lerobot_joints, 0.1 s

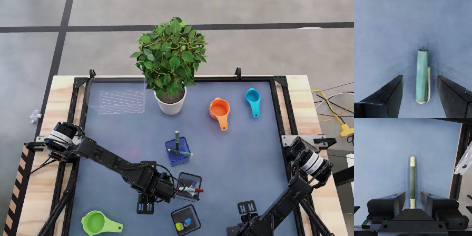R joints 48 124 89 -69 -10 38, -279 -256 30, 6 -30 -95, -99 -17 -1, 29. L joints -23 116 77 -52 0 -21, -139 129 26, 0 0 -100, -100 2 0, 34. Camera -295 29 1035, 41 -1 -91, -1 -100 1
{"right_j1.pos": 48.4, "right_j2.pos": 124.0, "right_j3.pos": 88.7, "right_j4.pos": -68.7, "right_j5.pos": -10.2, "right_j6.pos": 38.0, "right_grip.pos": 36, "left_j1.pos": -23.2, "left_j2.pos": 115.7, "left_j3.pos": 76.5, "left_j4.pos": -51.8, "left_j5.pos": 0.3, "left_j6.pos": -21.3, "left_grip.pos": 42}

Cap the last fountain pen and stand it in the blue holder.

{"right_j1.pos": 47.3, "right_j2.pos": 127.0, "right_j3.pos": 90.2, "right_j4.pos": -69.0, "right_j5.pos": -11.3, "right_j6.pos": 36.3, "right_grip.pos": 35, "left_j1.pos": -23.0, "left_j2.pos": 116.7, "left_j3.pos": 75.3, "left_j4.pos": -49.6, "left_j5.pos": 0.5, "left_j6.pos": -20.9, "left_grip.pos": 38}
